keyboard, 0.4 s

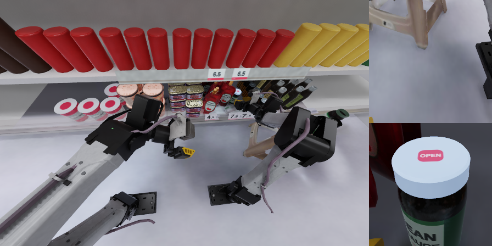R 387 506 463, -37 31 87, 92 2 39, 61. L 37 350 124, 90 43 -2, -1 -1 -100, 70. Camera 572, 3 87 48, 100 -4 0

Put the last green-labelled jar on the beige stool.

R> a7 f10 w17 q1
